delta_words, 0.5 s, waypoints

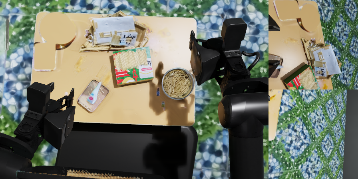R 221 791 259, -10 58 81, 99 1 11, 105. L -227 835 80, 20 72 67, 95 2 -30, 57. Camera 1012, 0 100 10, 100 0 0

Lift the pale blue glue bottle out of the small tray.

R right 39 down 1 near 2 tipright 1 L right 33 down 43 away 1 tipnear 11 cw 7 tipleft 5 close 26
